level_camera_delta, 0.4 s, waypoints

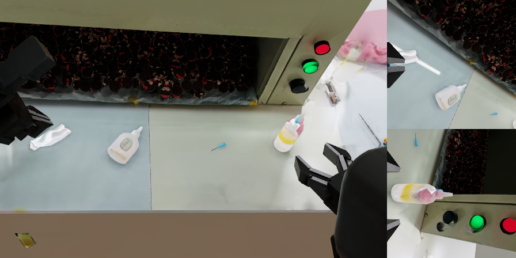R 371 807 444, -43 38 82, 89 -1 46, 61. L -122 780 448, 46 82 32, 57 0 -82, 4. Camera 872, 15 85 51, 98 -18 0

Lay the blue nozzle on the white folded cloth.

R500500500500500500501 L478504499498501503496
